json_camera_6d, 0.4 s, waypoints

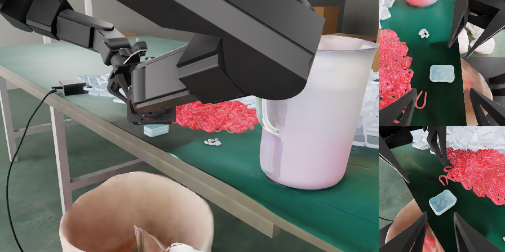R -84 -25 894, -5 18 98, 100 -1 6, 38. L -117 -69 976, 48 82 -31, -76 21 -62, 77. Camera 337, 1 -94 -33
{"right": {"position": [-0.084, -0.025, 0.894], "rotation": [-0.025, -0.983, 0.182, 0.998, -0.014, 0.057], "gripper": 0.038}, "left": {"position": [-0.117, -0.069, 0.976], "rotation": [0.445, -0.530, -0.722, -0.757, 0.208, -0.620], "gripper": 0.077}}

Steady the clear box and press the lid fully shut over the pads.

{"right": {"position": [-0.085, -0.034, 0.892], "rotation": [-0.023, -0.986, 0.168, 0.998, -0.013, 0.065], "gripper": 0.040}, "left": {"position": [-0.116, -0.069, 0.972], "rotation": [0.440, -0.533, -0.723, -0.757, 0.213, -0.618], "gripper": 0.078}}
